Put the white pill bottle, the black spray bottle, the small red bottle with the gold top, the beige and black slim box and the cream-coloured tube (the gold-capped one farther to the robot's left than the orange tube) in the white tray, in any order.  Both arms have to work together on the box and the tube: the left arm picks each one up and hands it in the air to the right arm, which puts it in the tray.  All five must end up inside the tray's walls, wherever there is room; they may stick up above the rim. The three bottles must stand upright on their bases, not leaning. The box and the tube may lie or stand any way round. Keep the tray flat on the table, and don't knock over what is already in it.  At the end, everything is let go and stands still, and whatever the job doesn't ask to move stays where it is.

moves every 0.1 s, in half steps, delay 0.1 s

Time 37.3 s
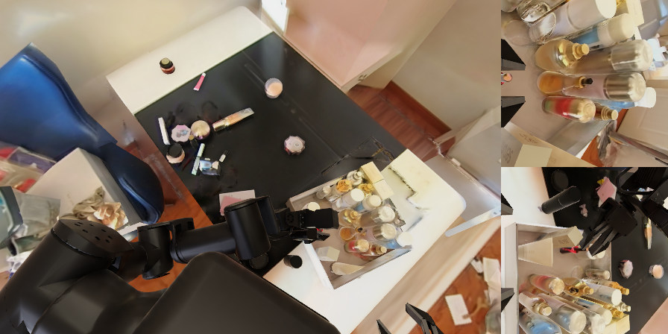C569 R580653221471571564591500540071e554601112 L558678268576564493493497400027e439656256

L482384495502548490510
L441416480504550489515
L409448460504548489510
L388492448499544494512
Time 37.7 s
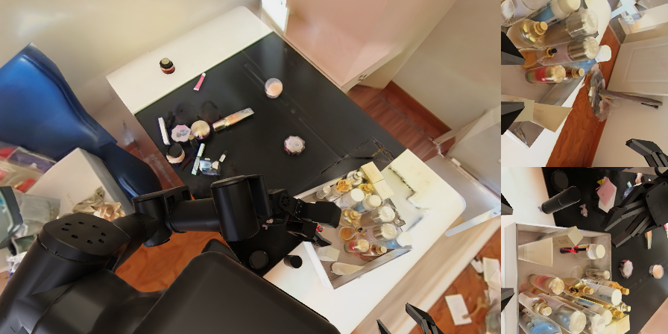C569 R580653221471571564591500540071e554601112 L547661260573559465457499410043e432651272

L388510448499540494508
L413540463499530498511
L438556477500520500508
L466554490498508501507
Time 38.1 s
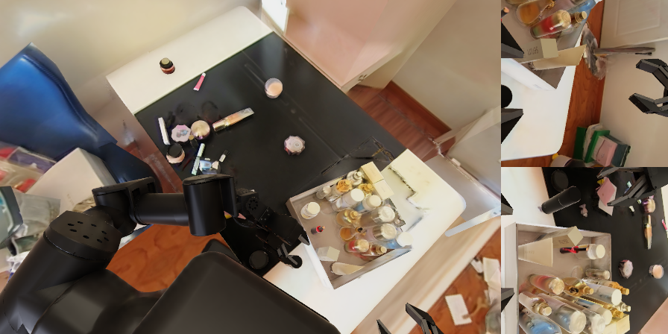C569 R580653221471571564591500540071e554601112 L532664252566556449439501421054e415647275

L483548493
L496526497
L497512499
hold
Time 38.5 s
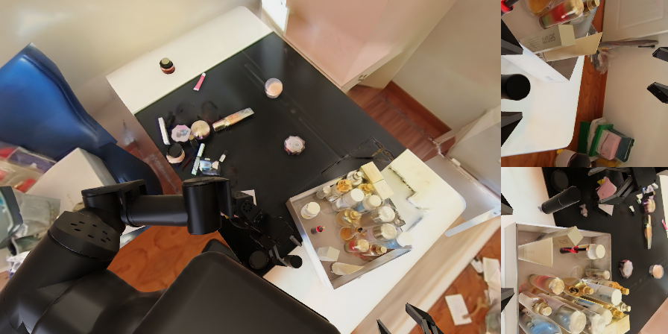C569 R580653221471571564591500540071e554601112 L529671251564556447437500422058e410646273

hold
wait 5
L508516489
L515532481
L521550470
